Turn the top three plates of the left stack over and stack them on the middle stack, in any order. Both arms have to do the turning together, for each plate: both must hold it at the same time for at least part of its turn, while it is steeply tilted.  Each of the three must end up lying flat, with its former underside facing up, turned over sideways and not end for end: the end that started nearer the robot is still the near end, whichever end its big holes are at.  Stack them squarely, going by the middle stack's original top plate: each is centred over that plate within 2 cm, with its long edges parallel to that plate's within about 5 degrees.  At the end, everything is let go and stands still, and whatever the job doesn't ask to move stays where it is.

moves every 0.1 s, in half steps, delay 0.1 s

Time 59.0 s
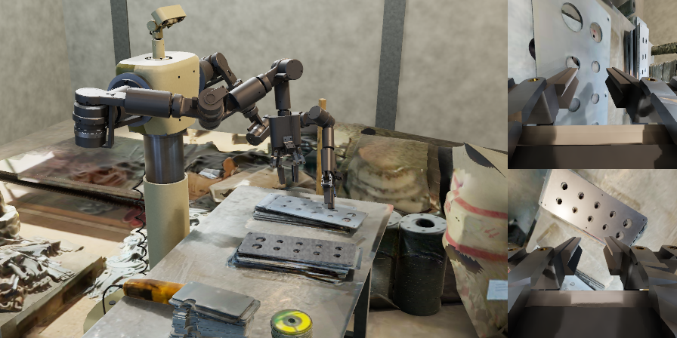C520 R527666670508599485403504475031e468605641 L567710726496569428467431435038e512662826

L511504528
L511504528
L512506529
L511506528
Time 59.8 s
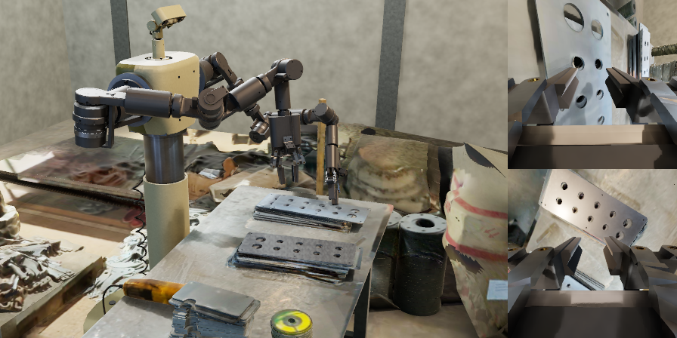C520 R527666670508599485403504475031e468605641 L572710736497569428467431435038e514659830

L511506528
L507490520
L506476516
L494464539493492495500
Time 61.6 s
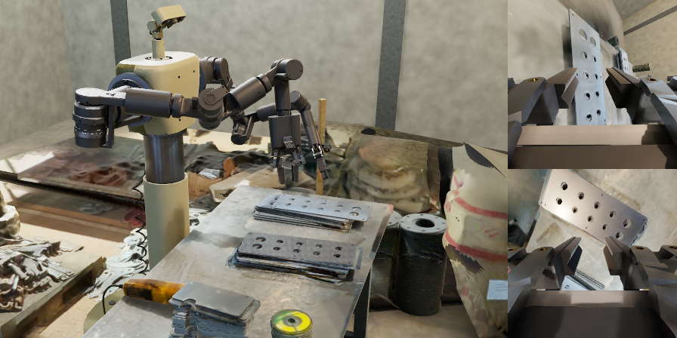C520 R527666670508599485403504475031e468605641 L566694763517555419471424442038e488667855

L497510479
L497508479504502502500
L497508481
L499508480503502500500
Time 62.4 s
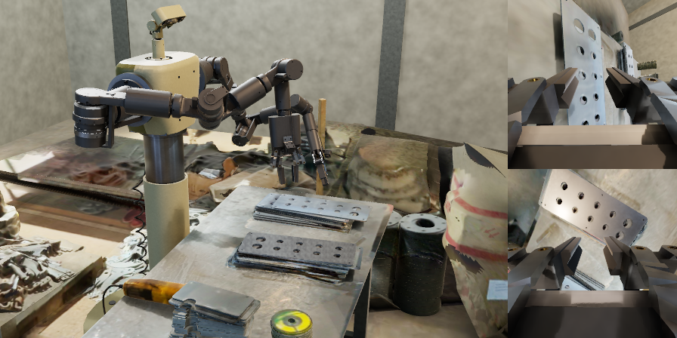C520 R527666670508599485403504475031e468605641 L565698754514560421472426439038e492668850

L499508480504500502500
L497510479
L499508480504502502500
L499508480
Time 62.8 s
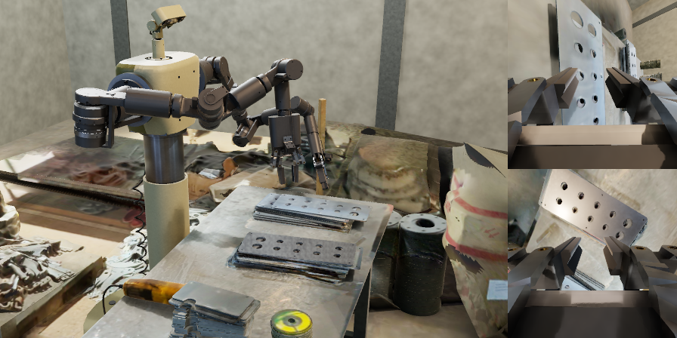C520 R527666670508599485403504475031e468605641 L565700750513562423473428437038e494669847

L499508480503502503500e509506477
L496508480
L497506479504500502500
L499508480
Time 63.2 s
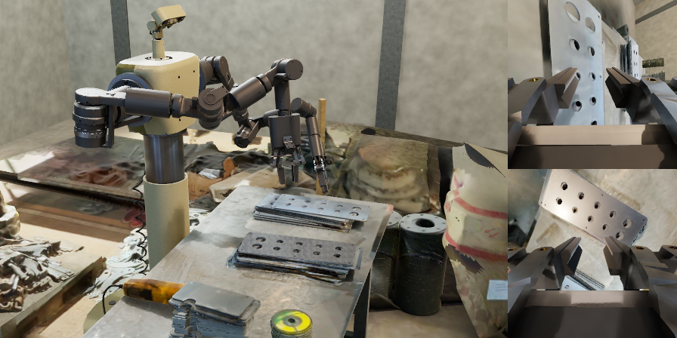C520 R527666670508599485403504475031e468605641 L564702746511565424474429435038e496669843

L500508479503502500500
L497510479503502503500
L499508480503502503500
L499508480504502502500
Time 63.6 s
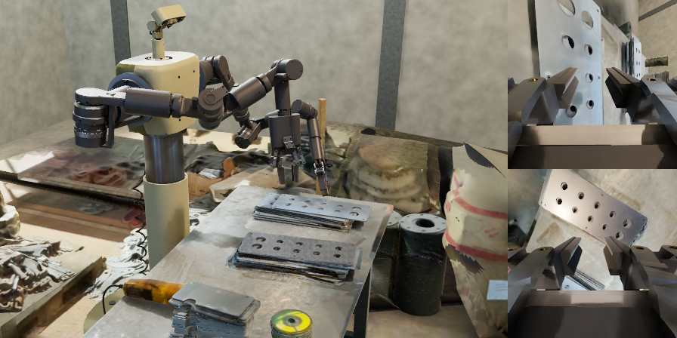C520 R527666670508599485403504475031e468605641 L564704741509566426473430434038e498669839

L497508479
L497508479503500503500
L499508480504500505500
L499508480504502502500
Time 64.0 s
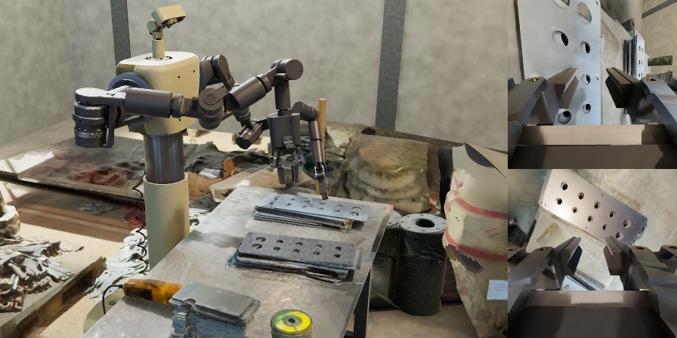C520 R527666670508599485403504475031e468605641 L563706737508568427474431432038e501669836

L497508479
L499508480503502503500
L497508481
L499506480504500502500
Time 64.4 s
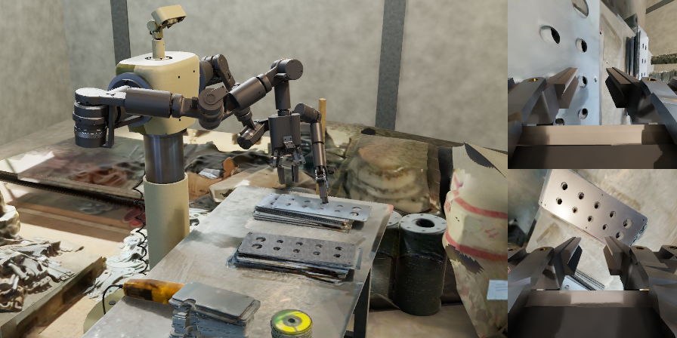C520 R527666670508599485403504475031e468605641 L563708732505570429474432431038e503668832

L498514489
L500518497
L501516502
L501512504
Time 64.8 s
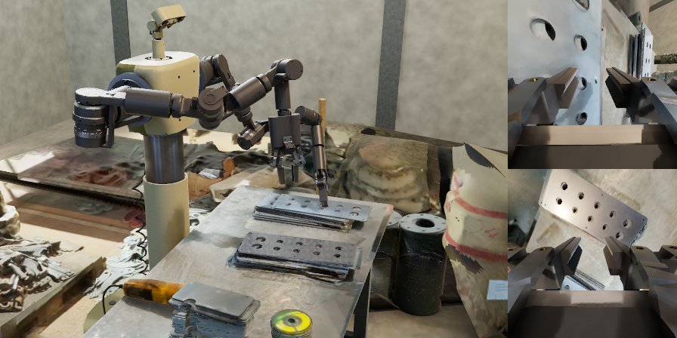C520 R527666670508599485403504475031e468605641 L563710730505571430475433430038e503668830

L505510515
L506508522
L507506523
L507506526
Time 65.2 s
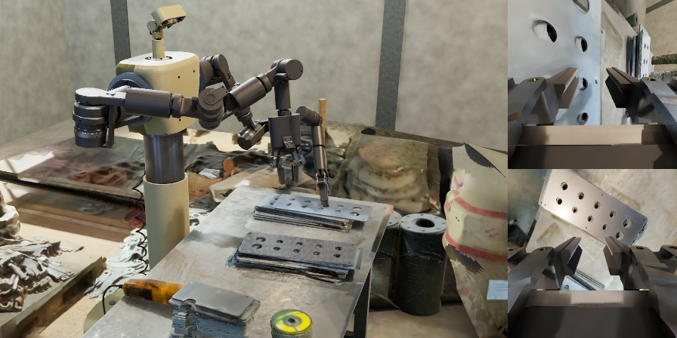C520 R527666670508599485403504475031e468605641 L564710731505570429475432431038e503668831

L508506528
L508506528
L507506526
L507506526
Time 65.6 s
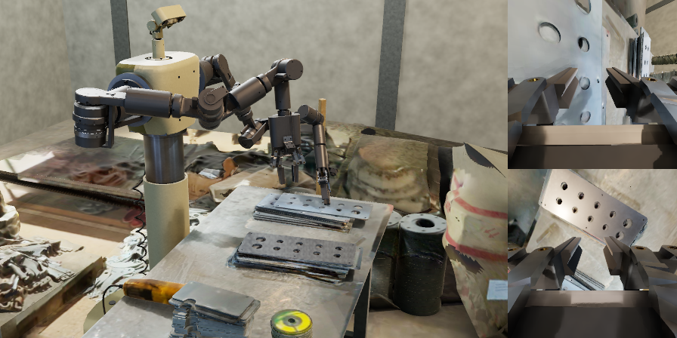C520 R527666670508599485403504475031e468605641 L565710736505570428475432432038e503667834

L507508526
L507508526
L506492522
L503478519
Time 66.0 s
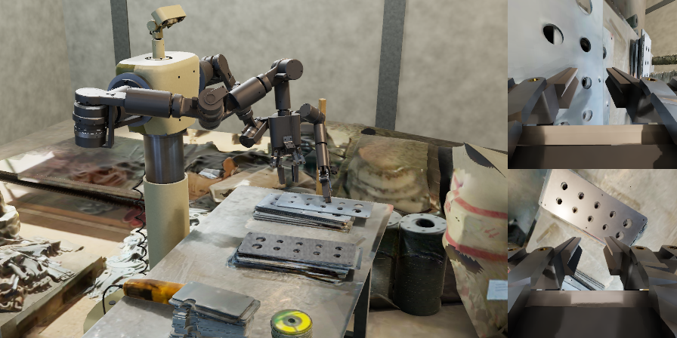C520 R527666670508599485403504475031e468605641 L567710740505570429475432431038e503667837

L503468540493492495500
L506460559485486489500
L504464568485484489500
L502462567484482490500
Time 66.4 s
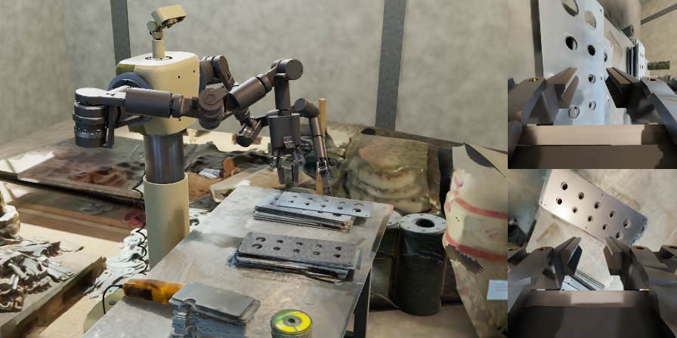C520 R527666670508599485403504475031e468605641 L568703753515564425476429434038e494668845

L502462567482482489500
L502462567484482488500
L500480537490490495500
L499498508
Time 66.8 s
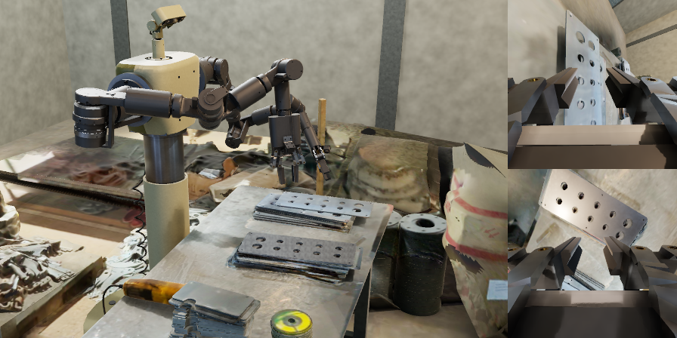C520 R527666670508599485403504475031e468605641 L569696764528555421478424439038e482671852

hold
hold
hold
L497510500
L496520498
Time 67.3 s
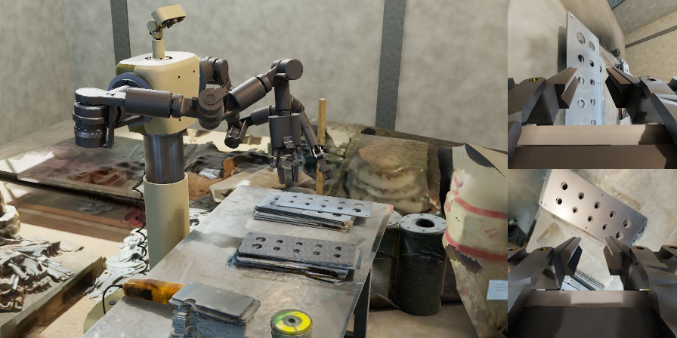C520 R527666670508599485403504475031e468605641 L569696765528554421478423440038e480672853

L496524498
L494524500500498500500
L494524500
L496524498
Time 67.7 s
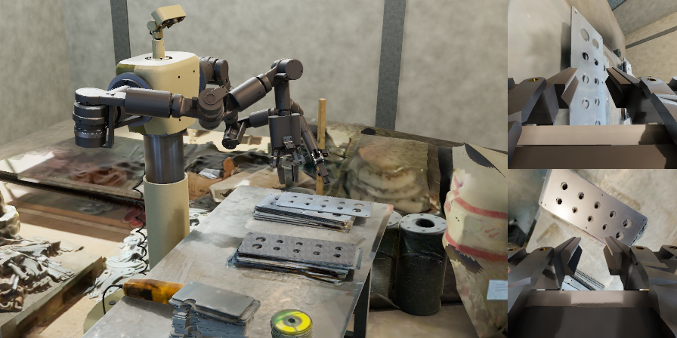C520 R527666670508599485403504475031e468605641 L568700765529554421478423440038e478673852

L496524498501498502500
L496524498
L496524498e486512483
L496524498e483512483
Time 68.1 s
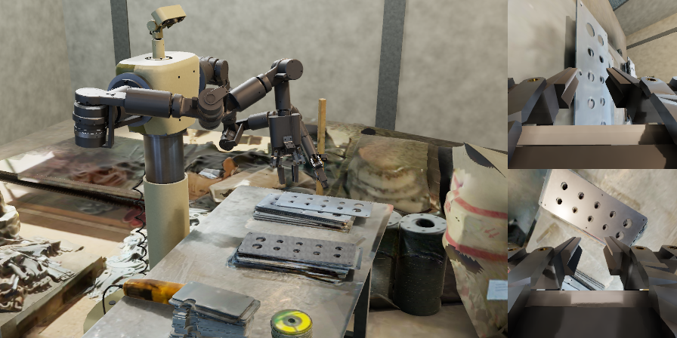C520 R527666670508599485403504475031e468605641 L567706764529554421479424439038e476675850

L496522498500498500500
L497522500
L494524500
L494524500500498500500
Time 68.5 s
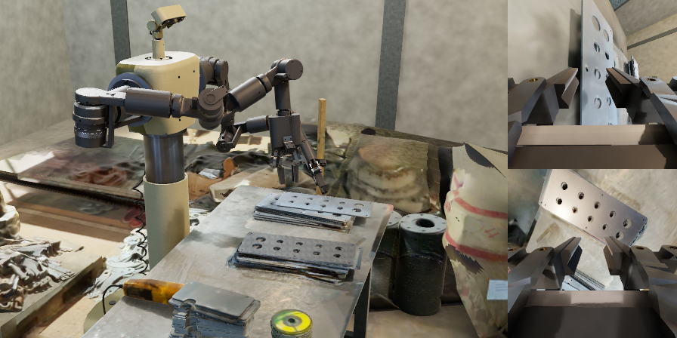C520 R527666670508599485403504475031e468605641 L566711764530555422479424439038e473676848

L495520491
L494514484
L494512481
L494512481
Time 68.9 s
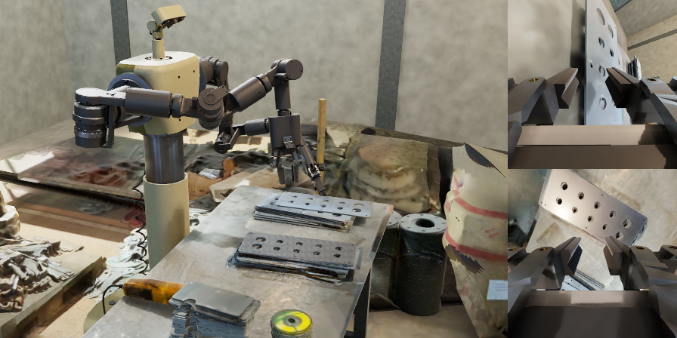C520 R527666670508599485403504475031e468605641 L565714762531555422480424439038e471678846

L494514481
L496514483
L493512482
L493512482
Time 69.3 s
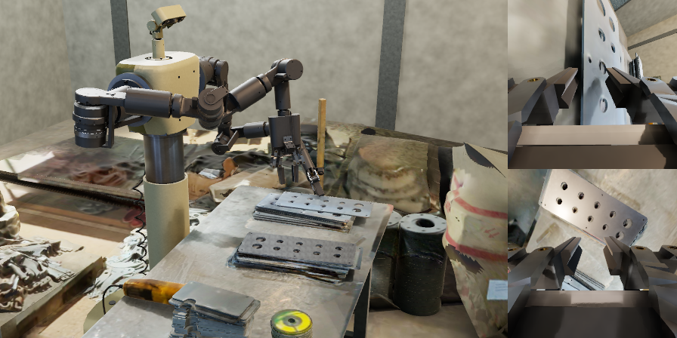C520 R527666670508599485403504475031e468605641 L564717758531555422480424439038e470679843

L498508491498500501477e494506481
L502500499498500501477e497504487
L500500500
L500500500500500500504
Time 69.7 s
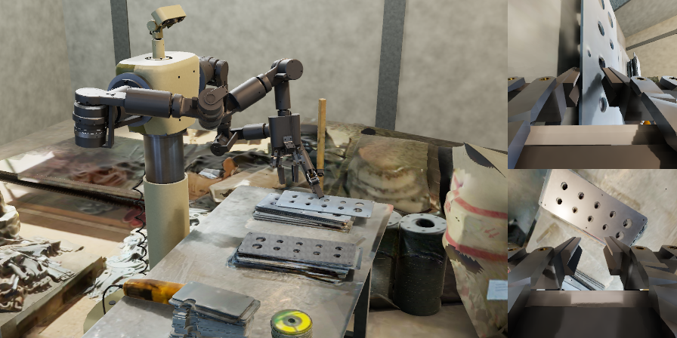C520 R527666670508599485403504475031e468605641 L564717755531553421481422440027e470680841

hold
hold
hold
hold
